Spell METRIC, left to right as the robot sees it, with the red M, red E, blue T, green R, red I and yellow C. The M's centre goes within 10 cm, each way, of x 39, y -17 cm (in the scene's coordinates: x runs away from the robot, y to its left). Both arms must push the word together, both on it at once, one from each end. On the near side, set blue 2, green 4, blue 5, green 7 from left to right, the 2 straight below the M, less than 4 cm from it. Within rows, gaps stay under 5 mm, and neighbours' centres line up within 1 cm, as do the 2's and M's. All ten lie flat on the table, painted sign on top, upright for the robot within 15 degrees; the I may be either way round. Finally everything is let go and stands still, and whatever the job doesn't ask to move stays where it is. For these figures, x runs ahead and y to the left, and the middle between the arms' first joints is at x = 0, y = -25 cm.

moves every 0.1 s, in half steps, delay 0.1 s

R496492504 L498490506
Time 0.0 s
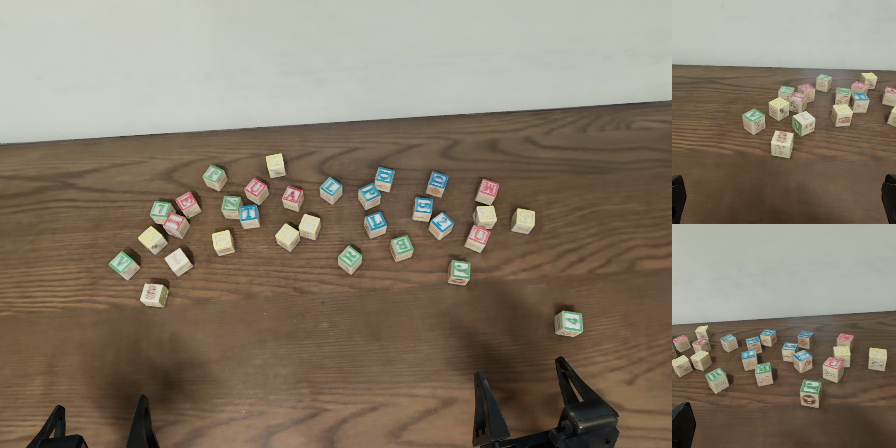C563 R548639279482507598598505517094 L427645271489517598599499511093

R491482510500496500500 L493482510500496500500
R483480521498492498500 L489484523498492500500
R472476530498486498500 L484480531498488500500
R461476544496482496463 L477484545494484498460
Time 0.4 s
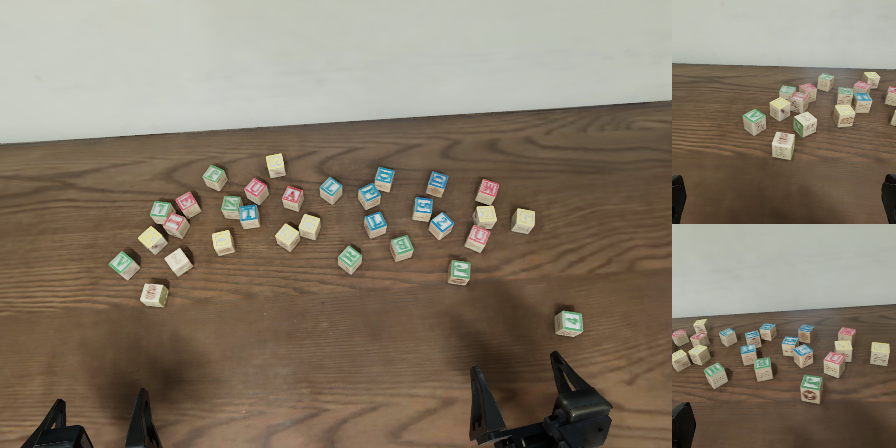C563 R547641282482511598598505518094 L426645274488519598599499512093

R451470553494478496463 L471482556492480496460
R440470565492472494482 L464482570490474495467
R432470574492468494500 L461484578488470495485
R423472578492466492500 L459486582488468493493
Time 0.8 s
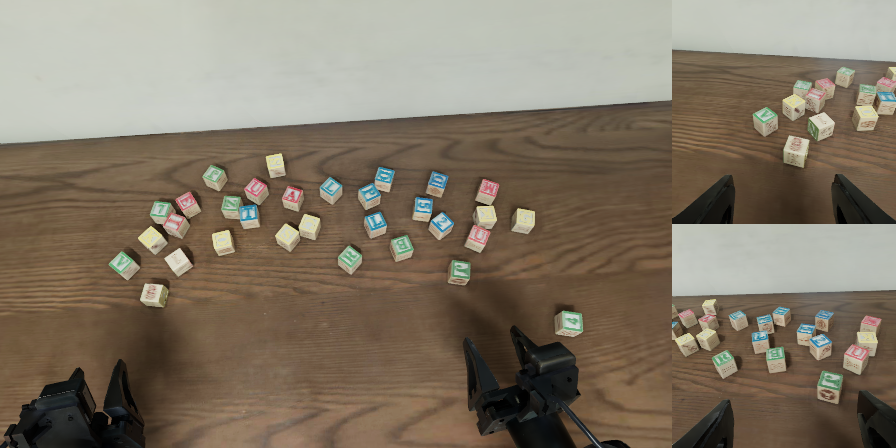C563 R542644291474522594596505526057 L423647283481527594598500520044

R419472579492464492500 L457482586490464493500
R417476577490464491500 L461484584490464493500
R417476577490464491500 L463488582490464493500
R416480573491462489500 L465488578492462494500
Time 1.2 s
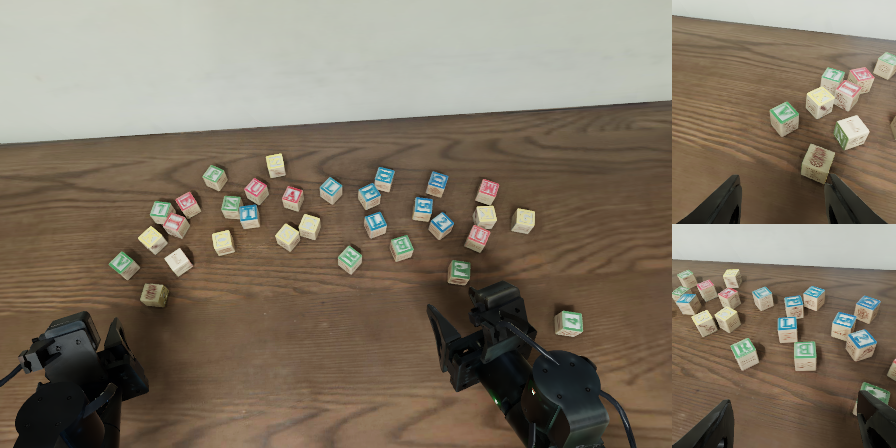C563 R533648302463535586592505538057 L419651295470540587595501532040

R418482571493462490500 L469490578492462492500
R416480569495462490500 L476490577494462492500
R416482567495462490500 L477488579496462492500
R416484567497462490500 L483490577497462490500
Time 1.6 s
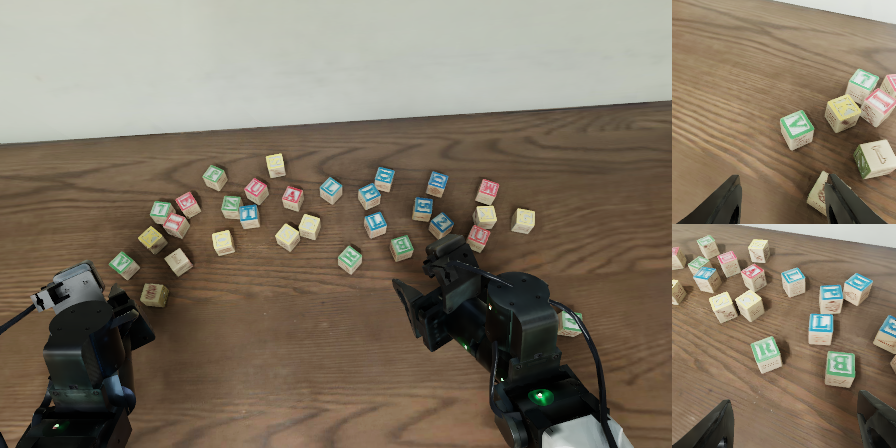C563 R521652314452550572584506553057 L415654309457552574588504548040

R418486567497462488500 L486492575499460490500
R418488563497462488500 L492492576501460490500
R418488563499462488500 L496494576501460490500
R418490563501462488500 L500496576503462490500
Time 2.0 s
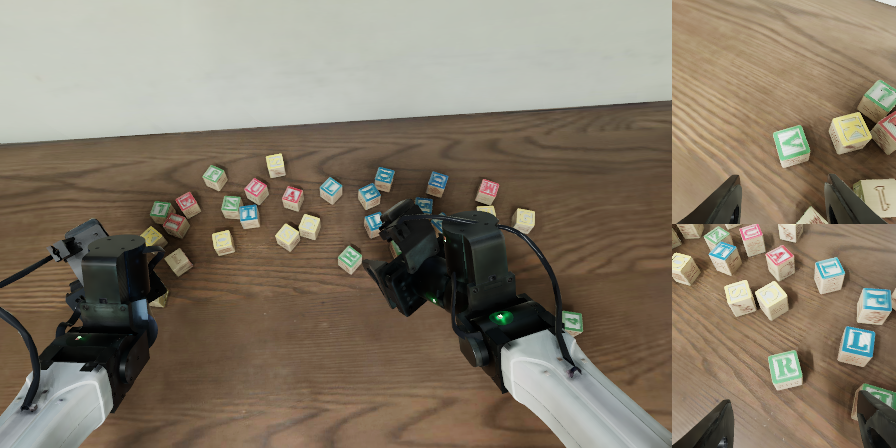C563 R512656322446561559576506564057 L414657318450560562580505560040

R418494561501462488500 L504498576505462488500
R420498559501460486500 L510502575505462488500
R422500560501460486500 L516504575505460488500
R422500562503460486500 L522508575505460488500
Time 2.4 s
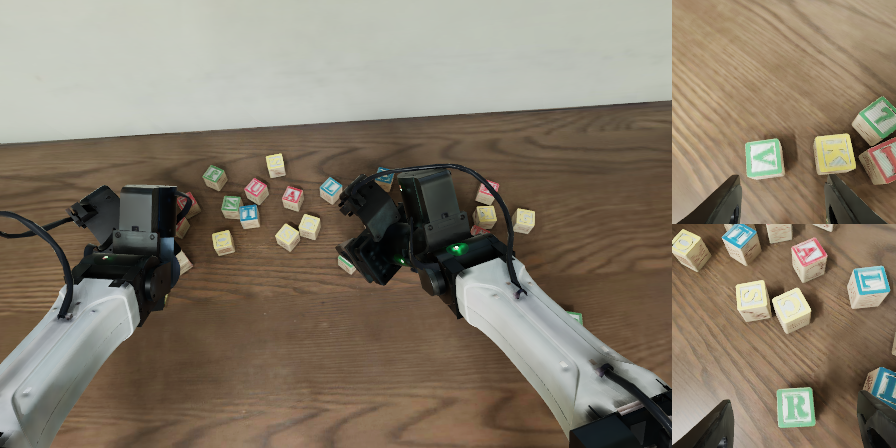C563 R501661332444572541564506577057 L416661330444569546568508573040

R422502560503462488500 L524510577507460488500
R427504556505464488500 L526512574511464487500
R433506552505466488500 L528512570511466487500
R441504547507470490500 L529512558511470489500
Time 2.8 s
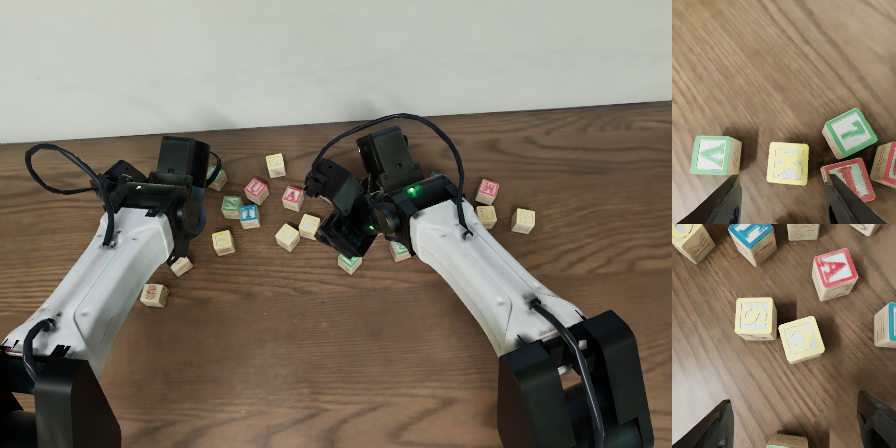C563 R492666340446580526551506586057 L420665340442575531556509583040

R447502543508472492500 L529514554511474489500
R458490534512478497500 L528508544513480491500
R464480530516482499500 L524500537515484491500
R475506517510488499500 L515522521510490495500
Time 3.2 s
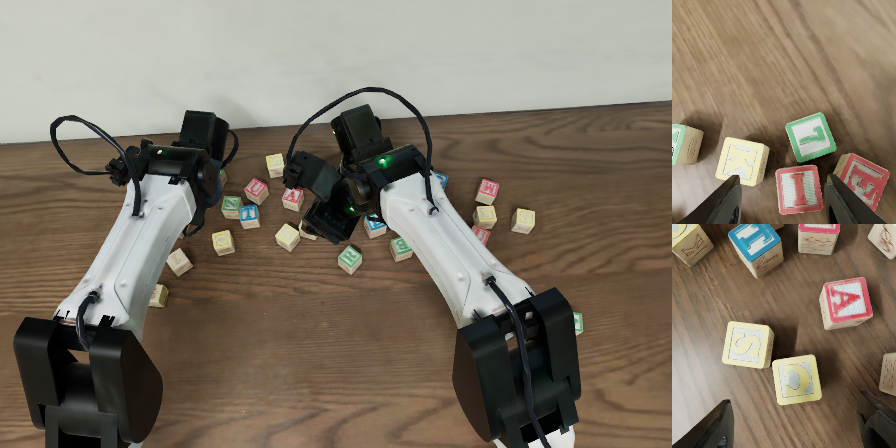C563 R487669345448583520541504591057 L424667347442577526546505589040

R482538507504492498500 L509550511504492496500
R490540507502496498500 L502550502
R497528510502500500500 L494546498
R498516506 L494532500
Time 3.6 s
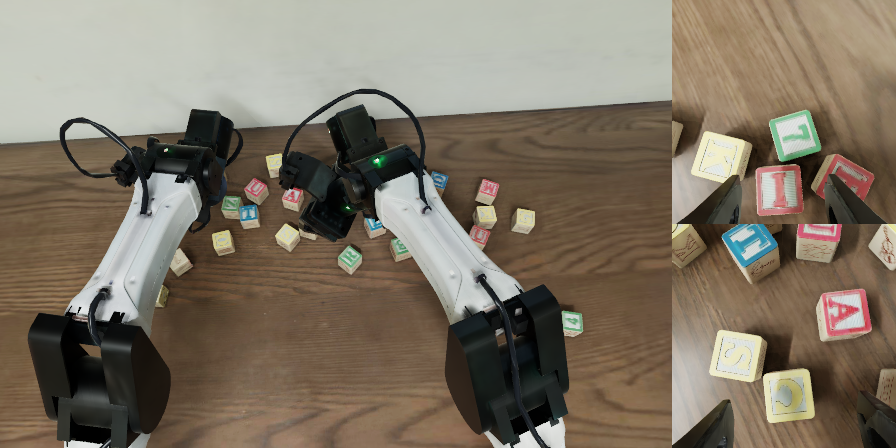C563 R485671347448583520539502592057 L425670349443578526543501590040

R498510504 L496520500
R496508502 L498518500
R496508504 L498518500
R496506504 L498518500
R498506504 L498518500
R498506504 L498518500
R496506504 L498518500
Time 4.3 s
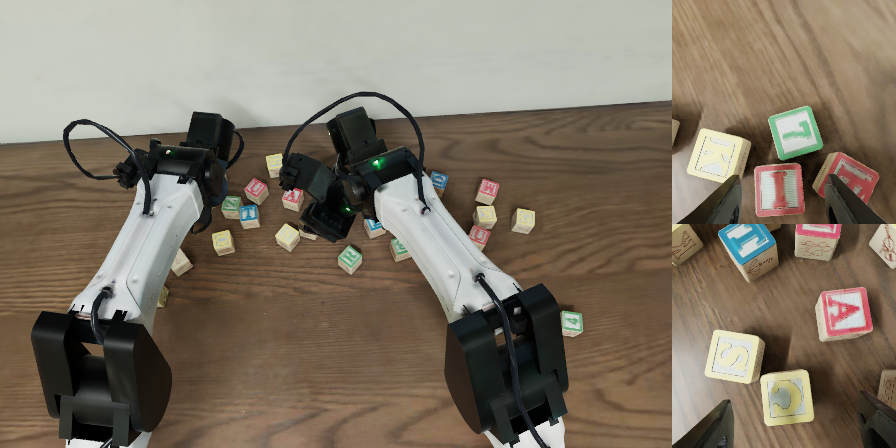C563 R485672347448583520539502592057 L425671349443578526543502590040

R496506502 L498512500
R496506504 L498506500
R496506504
R496506504
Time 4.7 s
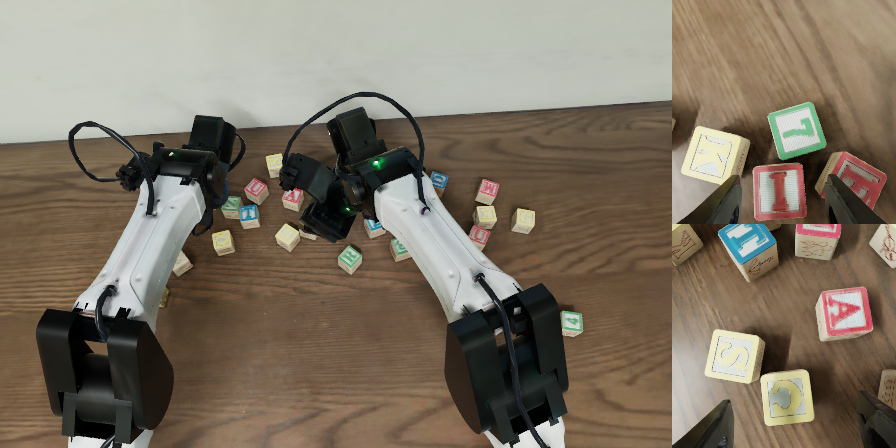C563 R485672347448583520539502592057 L425673349443578525543503590040

R496506504
R490516507504492502500 L498510498504490504500
R483526511508484504500 L498518496504480506500
R488558503502484502500 L494520496506480506500
R490580491496488502500 L494512502512486507500
R490554493498492502500 L498508504510494503500
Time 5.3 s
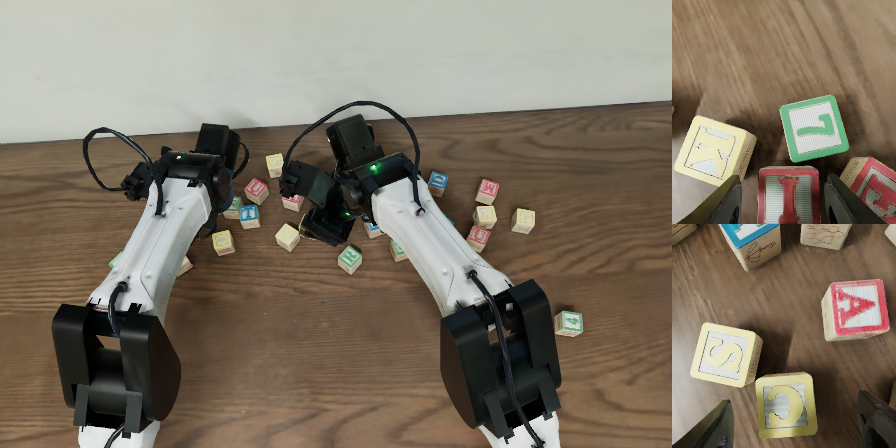C563 R485678347448583519535501594057 L424679348441578520536504593040

R494530496500494502500 L498518498502498502500
R492510500502496504500
R492506502502496504500 L500494500
R492504498 L500494500
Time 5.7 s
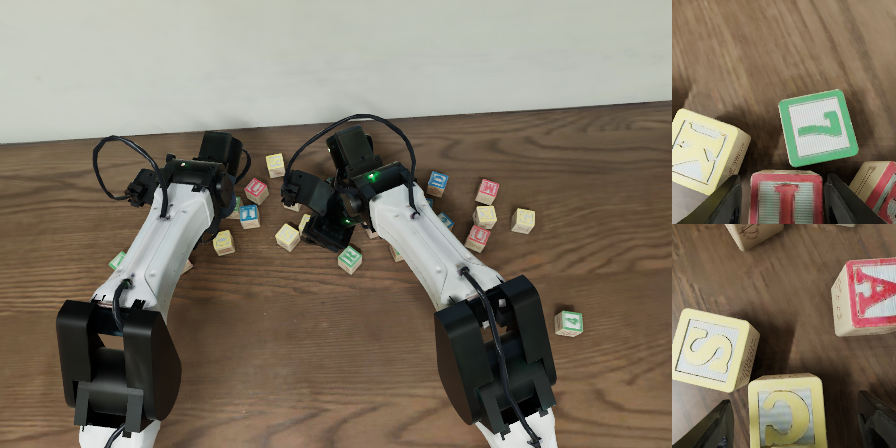C563 R485683347448584518534501594057 L424682348440578520535502594040

R492502500 L500494500
R492502500 L500494500
R492502500 L500494500
R490502499 L500494500
R492502500 L500494500
R492502500 L500494500
R492502500 L500494500
R490502499 L500494500
R490502499 L500494500
R492502500 L500494500
R494502500500498504460 L500494500500500502475
R492502500502498504460 L500494500500500502475
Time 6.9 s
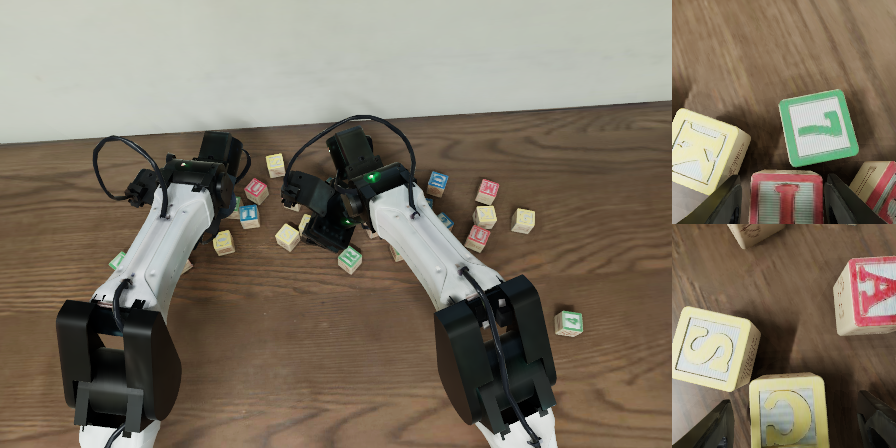C563 R485683347448584518533501594047 L424682348440578520534502594035

R492502500500498504479 L500494500500500502486
R494504498500498502486 L500494500500500502487
R496504498498498502486 L500494502500500502487
R496504498498498502486 L500492504
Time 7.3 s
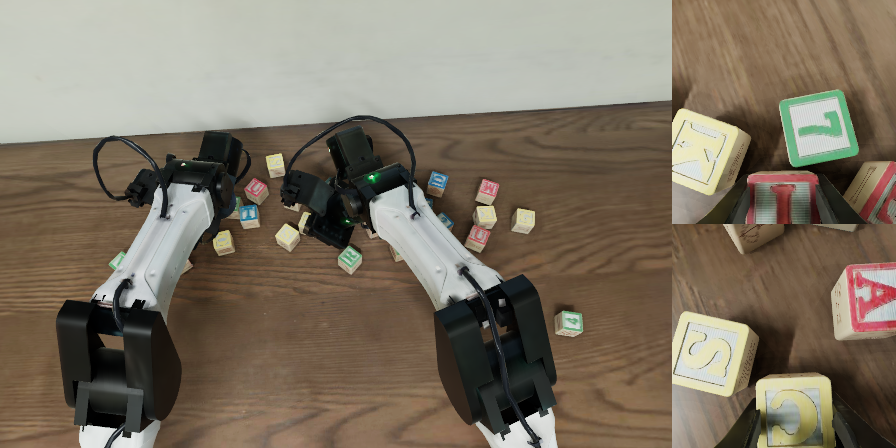C563 R485683347447583518533500594030 L424682348440578520534502594029

R496474502502498502490 L500488506
R494444506506498504490 L502484508504500500490
R492444508504498502490 L502474508502500500490
R491444512504498502490 L502462508
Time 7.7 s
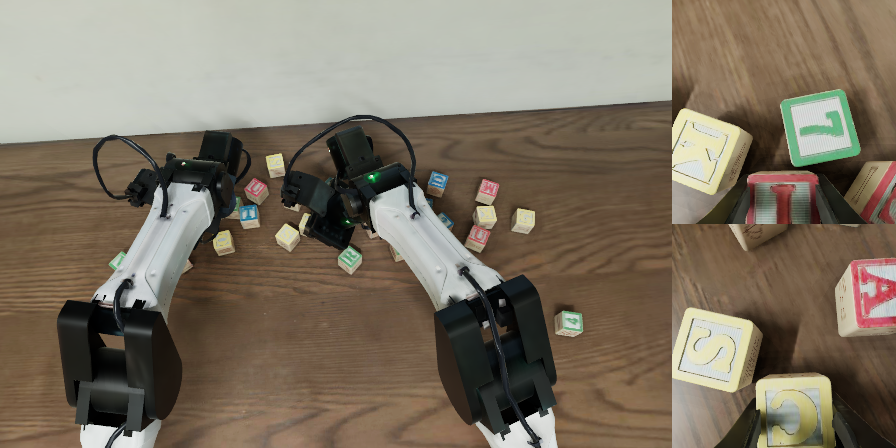C563 R485683346448584516533502594030 L424682347440578519534503594029

R489424517508498504490 L502438508
R491418516506498504490 L502420508
R503402514510498507490 L518402507508506500490
R513388519516498509490 L535392510514512499490
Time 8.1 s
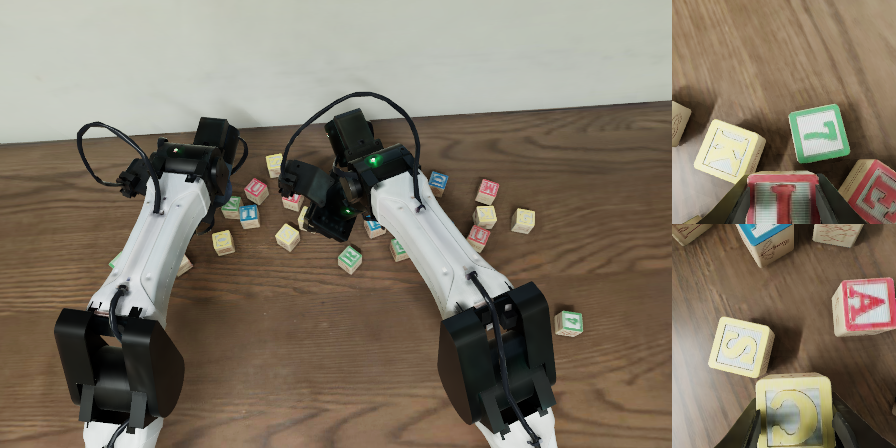C563 R485675345449585515533504594030 L423675347440578517534505594029

R536422500510494507490 L560426503508522500490
R554432495510492507490 L578440501504530500490
R573432484510488507490 L599438488502538500490
R581436477510486507490 L611440480502544498490
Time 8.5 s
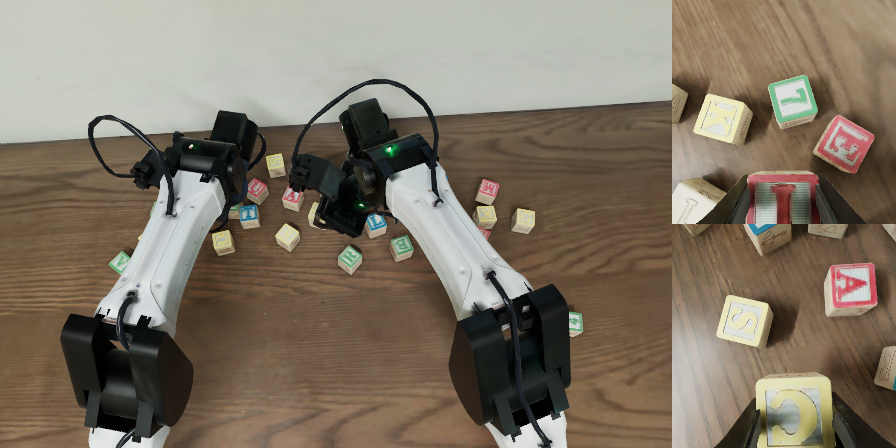C563 R490670345449585513532504595030 L431669347441578523541504591029

R584438471510482509490 L620442469502548496490
R582438467512480509490 L622442463502550496490
R580440461512478509490 L621448457500550496490
R577444456512476509490 L619454453500552496490
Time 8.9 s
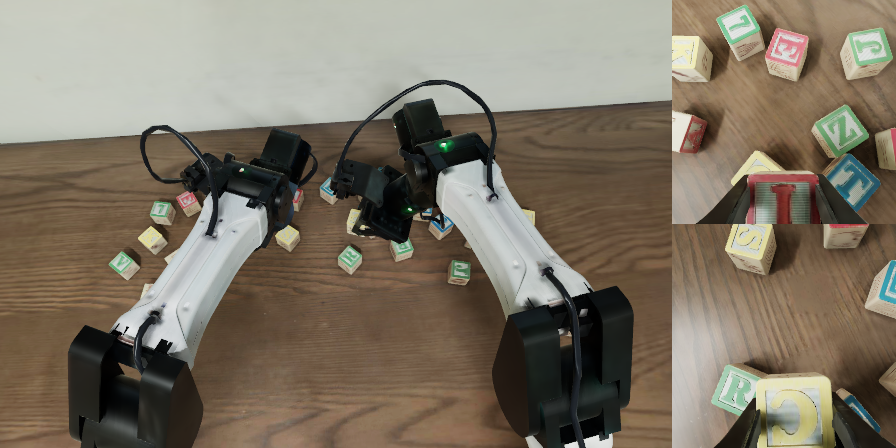C563 R507667339448585509526506596030 L453666342449578537563504578029

R575448454514476509490 L615460449500552496490
R573452454514478509490 L611462444500552496490
R571458450514478509490 L608462440500550496490
R569460448514478509490 L606464436500550498490
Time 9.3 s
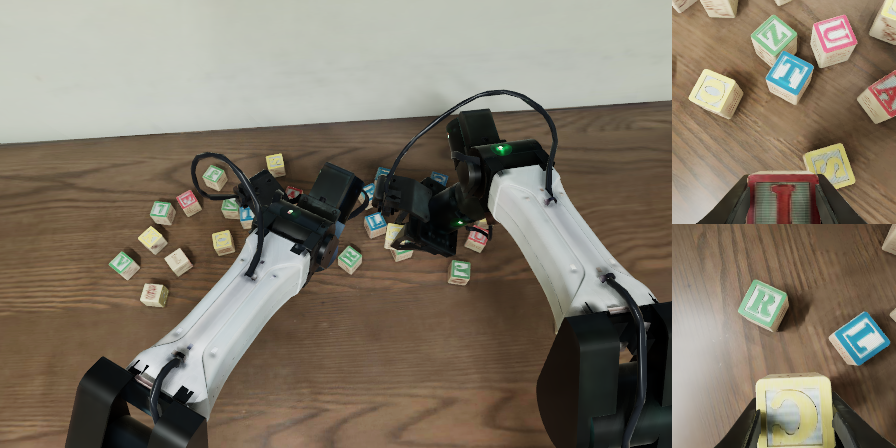C563 R521666331446584505518506598030 L472666334461578548581503559029

R565464444514478509490 L602468432500552498490
R563468444514476509490 L600472430502552498490
R561470441514476507490 L595476423500552498490
R560476441516478507490 L593478419500552498490
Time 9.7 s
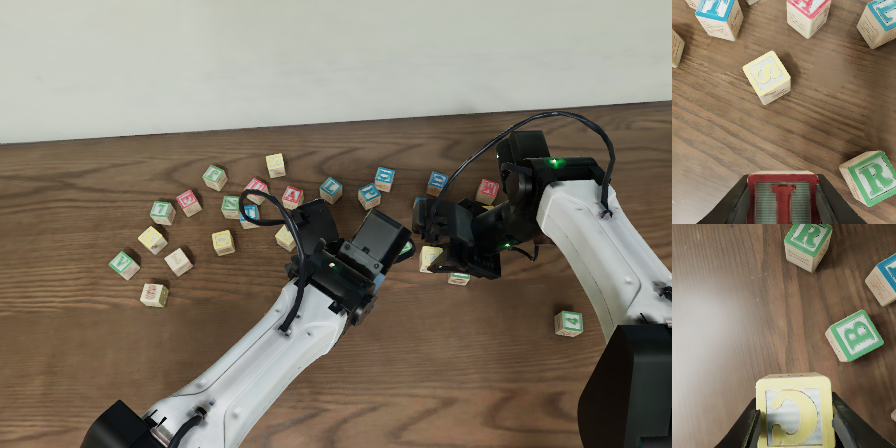C563 R534665321444583500509507599030 L488666323475579556593503537029

R555480443516478507490 L585480423500548496490
R551482443514480507490 L576482426500546496490
R543490456516482505490 L558488441502538496490
R534496468518484503490 L545492451502530496490
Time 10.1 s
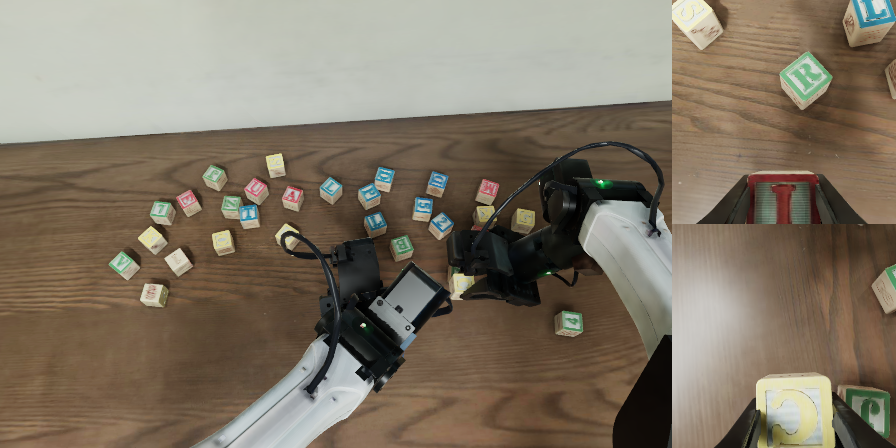C563 R544667311443582496501506600030 L502668311489579560599503514029

R521516479512486503490 L526510467500522500490
R513534485506490502490 L515524479498514500490
R506524496506494502490 L504506496502506498490
R504514500504496500490 L500492506504502496490
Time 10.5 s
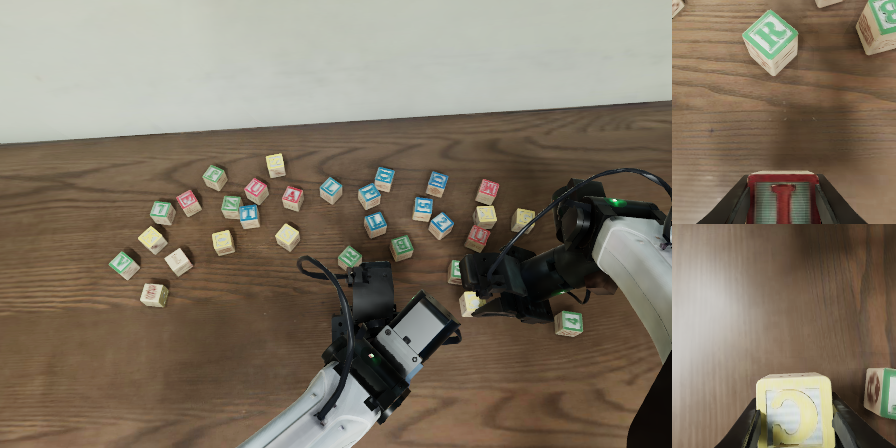C563 R547671307442582494495503600030 L505672306494579561600503506029

R502506504 L500488506
R502506504 L498490502
R502506502 L498490500
R502506502 L498490500
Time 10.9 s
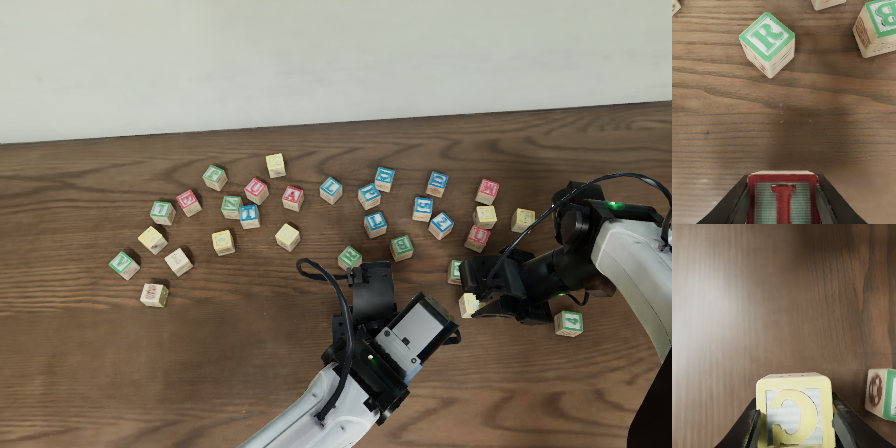C563 R547672307442582495493502600030 L506672306495578562600502506029

R502506502 L498488502
R502506502 L500488502
R502504502 L500488500
R502506502 L500488500
R502504502 L500488500
R502504502 L500488502
R502504502 L498488502
R502504502 L500488500
R502504502 L500488500
L500488500
L500488500
L500488500
L500486502
R504522496 L494512504
R506546492498502500490 L490536507500502502490
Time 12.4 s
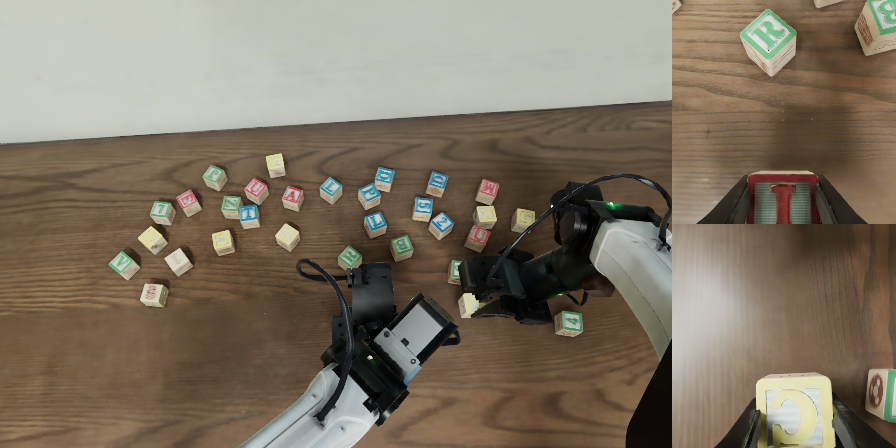C563 R547673307442582495493501600030 L506673306495578562600502506029

R505560486494502502490 L486548503
R503560486494500502490 L486552503496502506490
R501544490 L486542503496502504490
R500528492 L488528503
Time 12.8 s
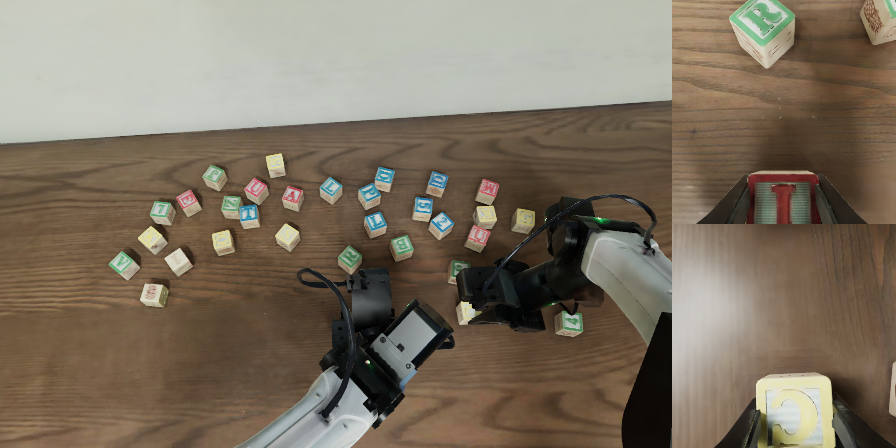C563 R548682306442581495494502600030 L506679306495578563600502505029

R500512494 L490516503
R500512494 L492512504
R500512494498500498521 L492510504496502502514
R500512494498500498521 L492510504496502502514
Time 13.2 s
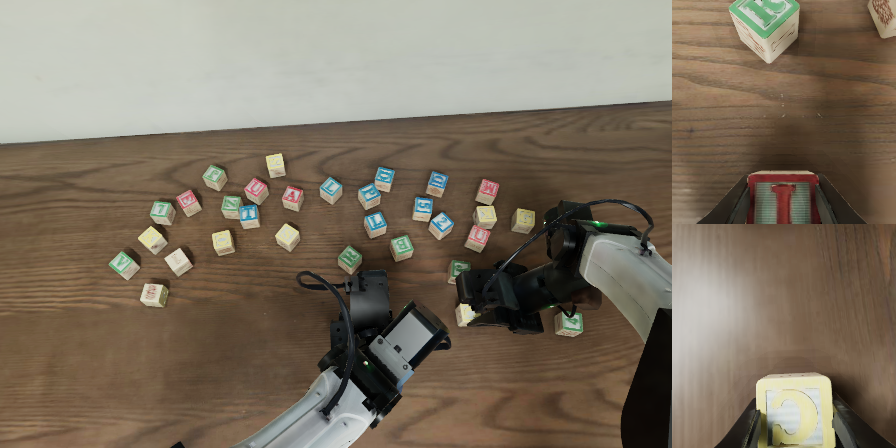C563 R548683306442581496494501600032 L505680307495578563600502505030

R500510492496500498514 L494508502498502502510
R498504494 L494508502
R498502494 L494510502
R498502496 L494510502
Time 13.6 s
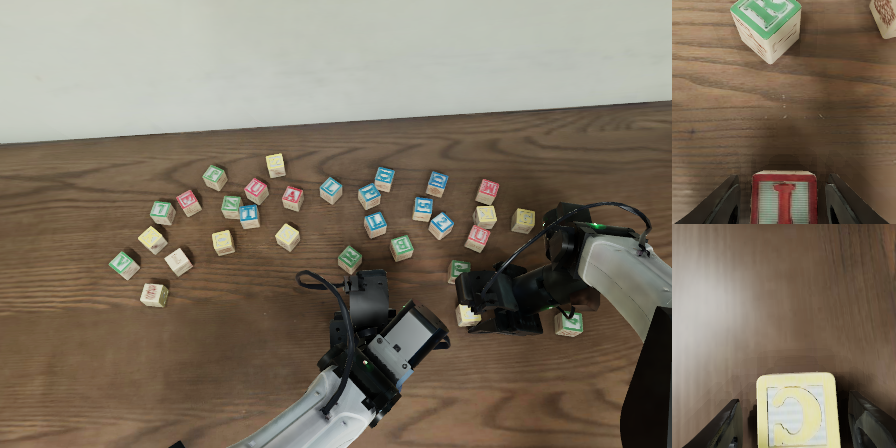C563 R548684306442581495494501600049 L505680307495578563600502505041

R500478508504500498500 L502478508500502498500
R503454520510500499500 L511446517504502492500
R503434524510500497500 L513426519506502492500
R504412526512500497500 L519402523509502490500
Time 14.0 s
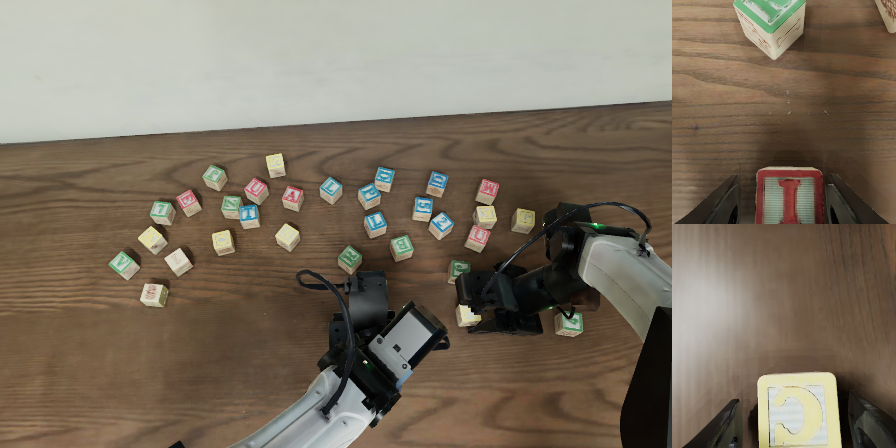C563 R548684306442581495494502600049 L505680306494578562600503505041

R504392528514500497500 L515380523509500488500
R502378526516500497500 L513366521509500488500
R498384538514508493508 L494382540509496490500
R493396550515518491508 L477404559507492490500
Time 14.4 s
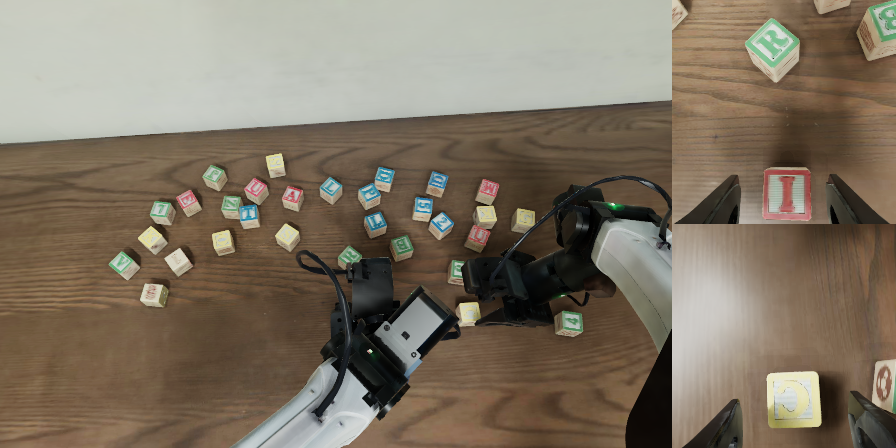C563 R548672307442581494494503600051 L505669307493579561600504505041

R489430578509534484500 L439430593502484494500
R482456595501546480500 L413448615498480496500
R478466605497558478500 L392464628496478496500
R482476603493566480500 L381484625494478498500
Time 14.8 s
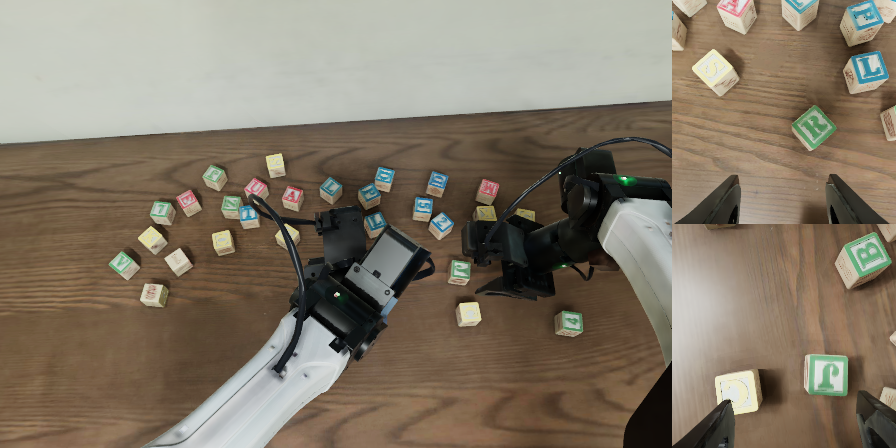C563 R548664319449585507509497600057 L494658322487578561598502518041

R487486591489572481500 L371490617494480496500
R491486590489574481500 L365488612494480496500
R487490579485574481500 L352492604494480494500
R486494571485576481500 L346498599496482494500
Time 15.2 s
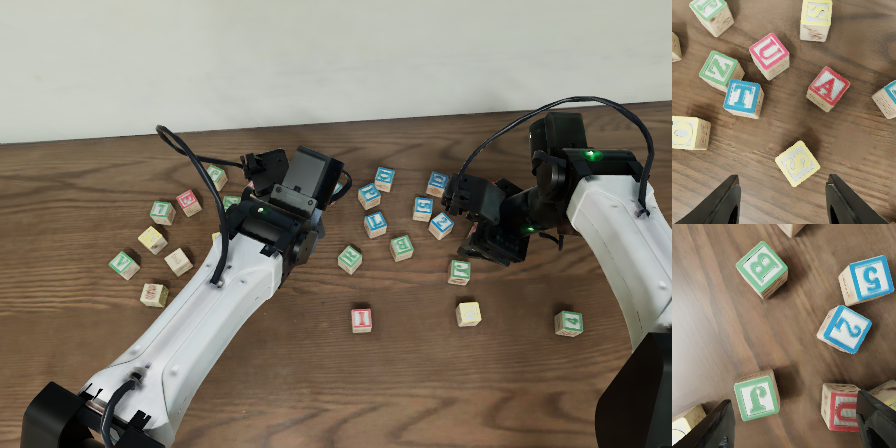C563 R546663331460590516535499594057 L473658339479580556595503532041

R484500561483574481500 L337508587496482494500
R485502557485574481500 L331512576496482496500
R485500549491566483500 L354506560498486496500
R486496541497558488500 L379498547502490494500
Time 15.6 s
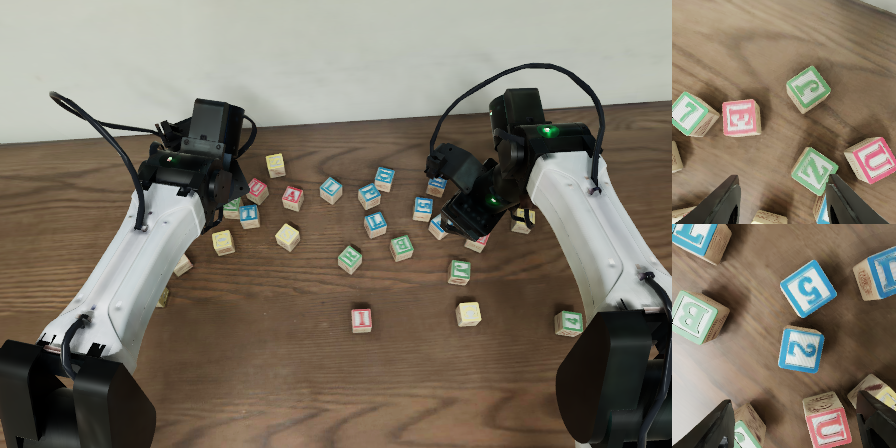C563 R543666343477595519567501575057 L440661355470582549587502549041

R491518521497540490500 L434518524500498496500
R496540508494526494500 L473544510494504496500
R500536506496514498500 L504540506496506496500
R500528500496506500500 L520536501494508496500
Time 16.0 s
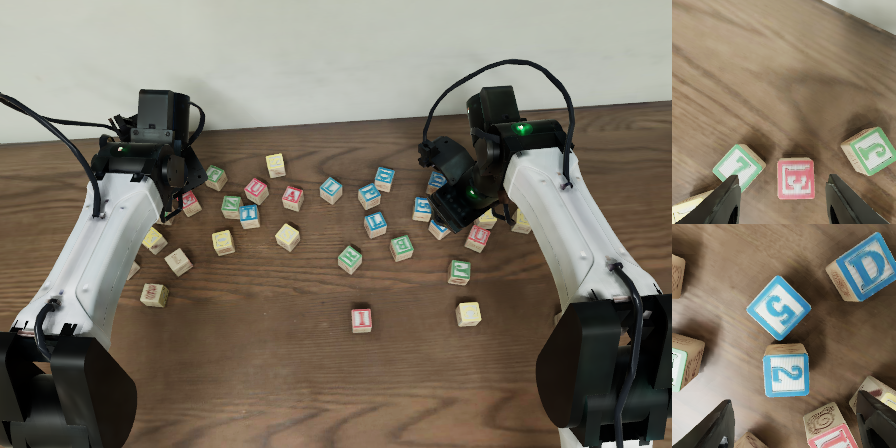C563 R542670346484597520579500561057 L427663359468582548584501554041

R498512500 L520522499496506496500
R496504500 L514512501498506498500
R494502500 L514512501498506498500
R494502500 L514512501498506498500
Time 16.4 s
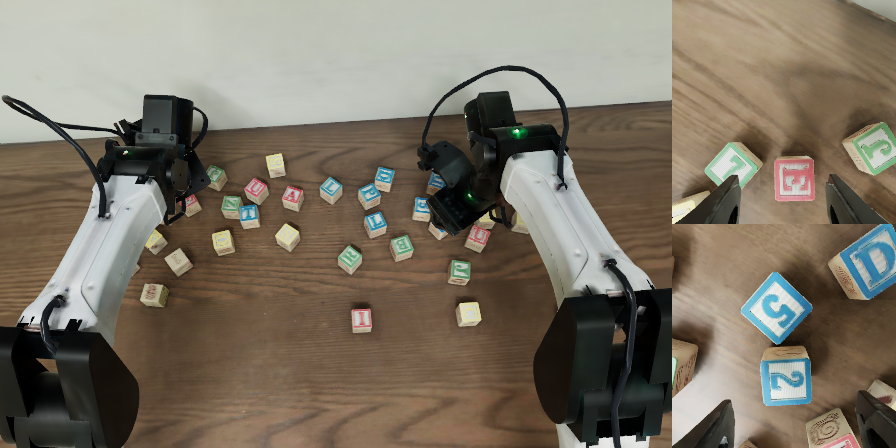C563 R542672346484597519580501560057 L427665359469583547584502554041

R494502500 L512510501498506498500
R494502500 L512510501498506498500
R492502500 L512510501498506498500
R494502500 L512508501498506498500
L512508499496506498500
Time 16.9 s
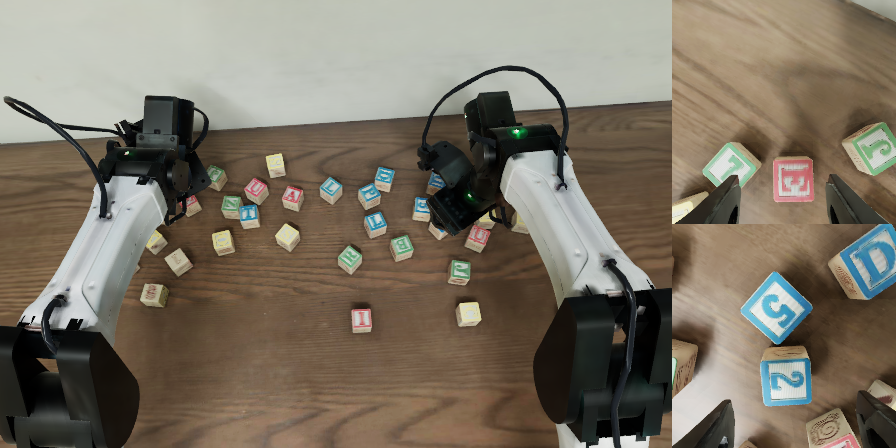C563 R542672346484597519580501560057 L428666359469582547584501554041

L512508499498506498500
L512508501498506498500
L512508499496506498500
L512506501498506498500
L512506501498506498500
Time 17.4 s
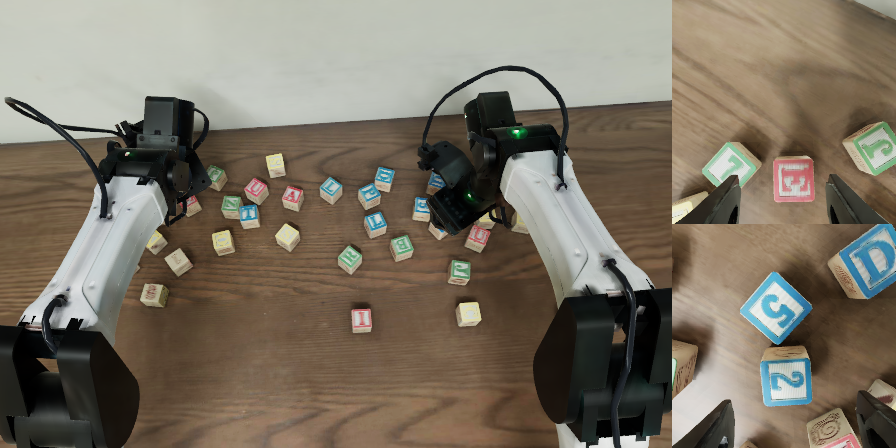C563 R542672346484597519580501560057 L428666359469583547584501553041

L512506501498506498500
L512506501498506498500
R496526496498496498500 L512506501498506498500
R492552492498492498500 L512506501498506498500
R493568488494492498500 L512506501
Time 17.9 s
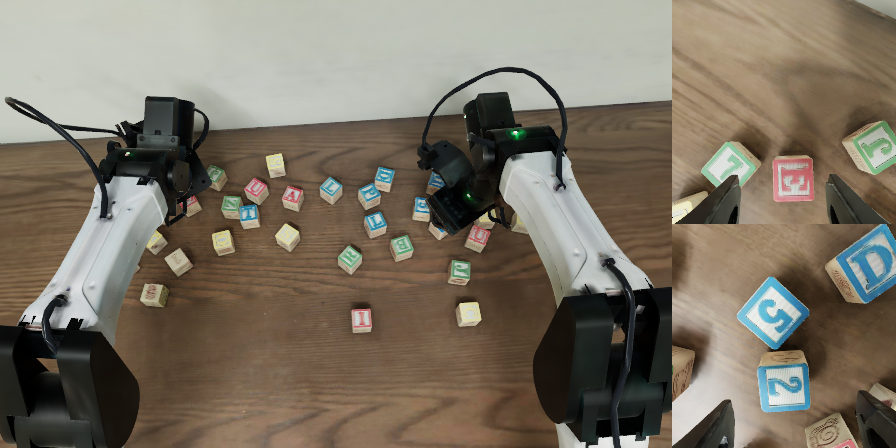C563 R542674347484597520580500559057 L428666359469583547585501553041

R495570486494494498500 L508506500
R498542494 L504504500
R504514500502498500500 L502504500
R502498504
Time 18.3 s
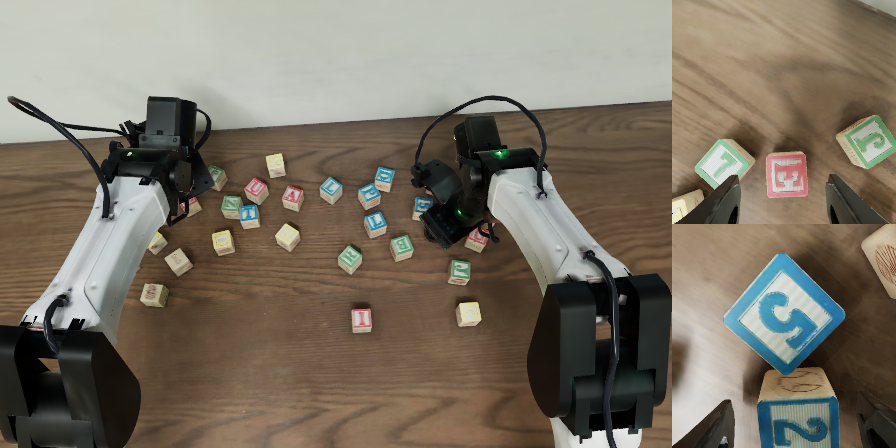C563 R541684345485597518580501560057 L429666359470583547586501552041

R502494502 L500504500
R502494498
R502492500
R502492500
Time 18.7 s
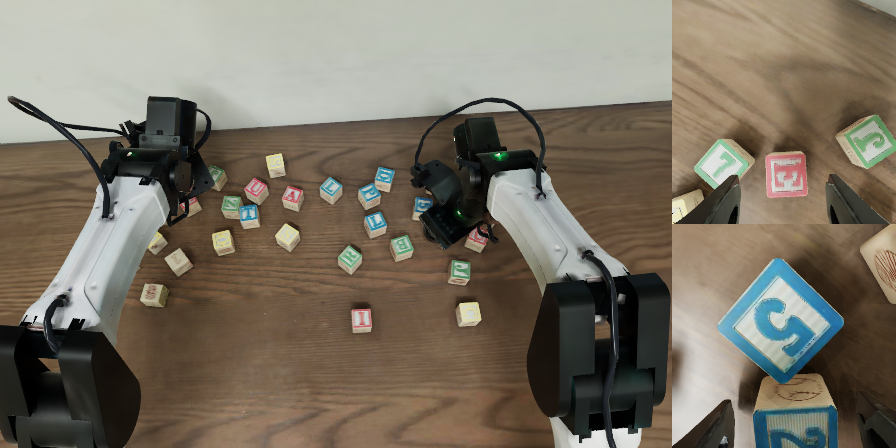C563 R541685346485597519580501560057 L429666359471583547586501551041

R502490500
R502490500
R502490500
R502490500
R502490500
R502490500
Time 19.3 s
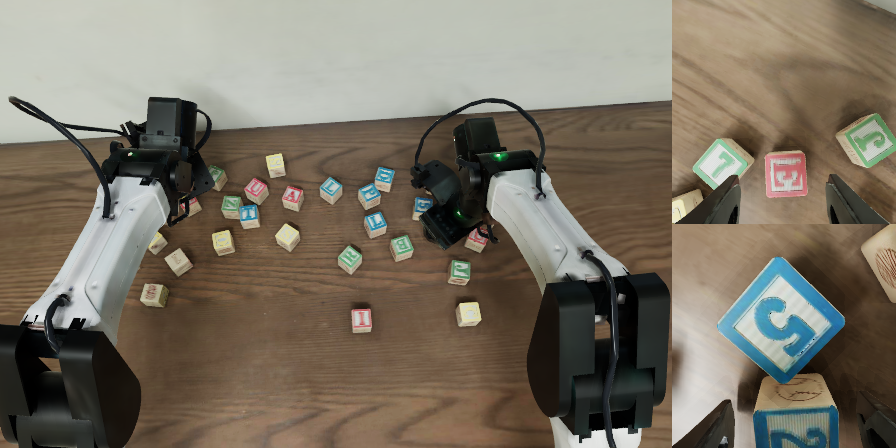C563 R541685346485597519580501560057 L429667359471583547586501551041

R502490500
R502490500
R502490500502498500460
R502490500502498500460
R502490500502498500479
R500490502502500500485
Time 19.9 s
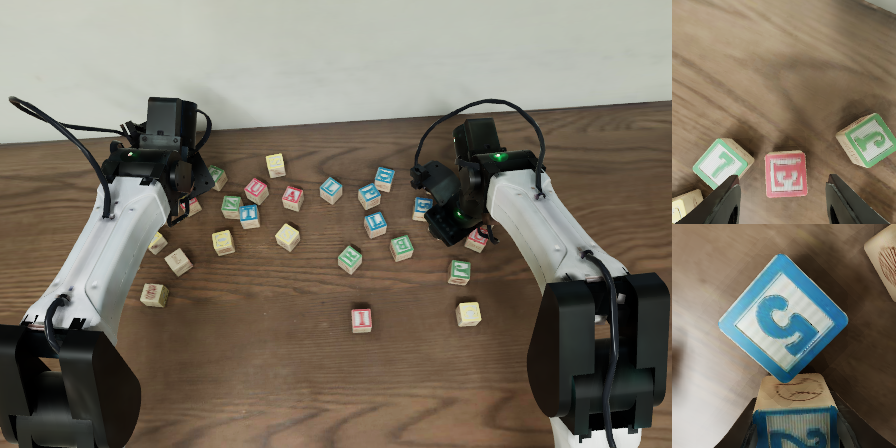C563 R541685345485597518579501561030 L429667359471583547586501551041

R500490502502500500486
R502490502502500500486
R501468510506500500490 L500494502
R501446518510500501490 L500488504502498500500
R499424518510500501490 L500486504
R499402524512500501490 L500482504
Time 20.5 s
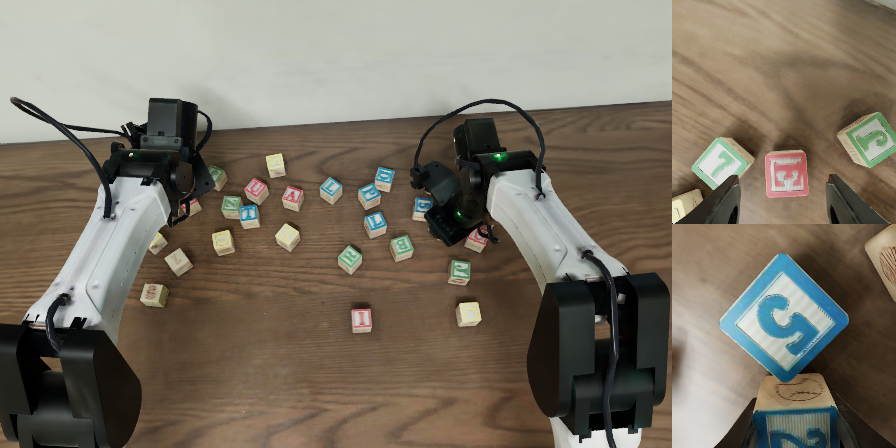C563 R542685345485597517579502561030 L429667359471584547586502551041

R498378528516500503490 L500482506502498498500
R496364526518500503490 L500482504
R465366514518490503490 L500484508
R434370504518480503490 L500484508
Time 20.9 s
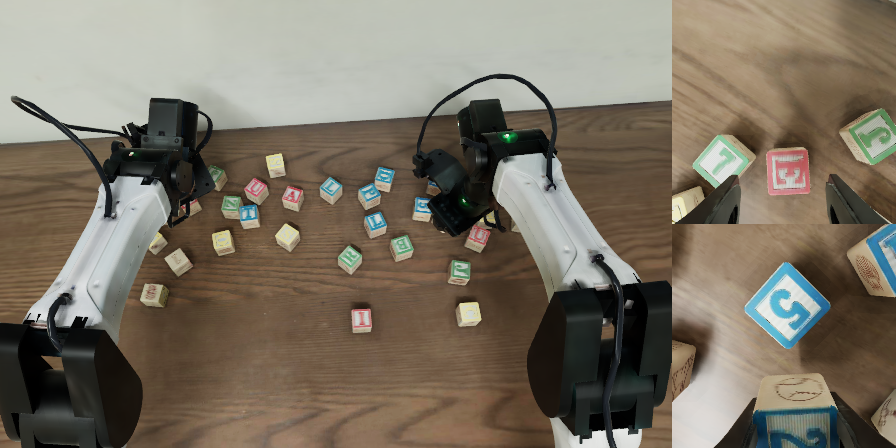C563 R542676345485598516579502561030 L429668359471584546586502551041

R383400475514466503490 L500486506
R345430449508454504490 L500486506502498500500
R326442428508446504490 L500488506
R325450414506442506490 L500490506
